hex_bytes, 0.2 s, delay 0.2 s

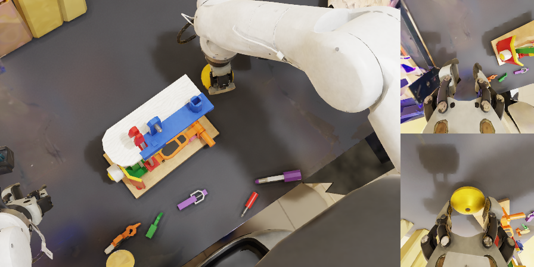R 40 946 400, 1 100 0, 24 0 -97, 74. L -317 824 107, -12 87 49, 97 -1 25, 30. Camera 1001, 0 96 27, 100 0 0

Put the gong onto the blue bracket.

85E88F64877F817988B92800800800800800800BD2
